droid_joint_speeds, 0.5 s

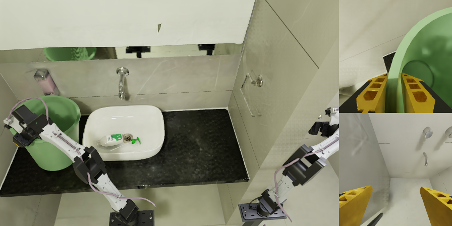R joints -64 92 95 -61 -49 -48, 275 -586 318, 84 2 -55, 0 -100 -3, 94. L joints 54 118 131 -58 -17 -4, 278 770 318, 17 73 -67, 92 -35 -15, 19. Camera -361 159 1172, 66 -4 -75, -7 -100 0

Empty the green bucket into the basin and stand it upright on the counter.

[0.00, 0.00, 0.00, 0.00, 0.00, 0.00, 0.00, 0.06, 0.21, 0.20, -0.15, 0.04, -0.11, 1.00]
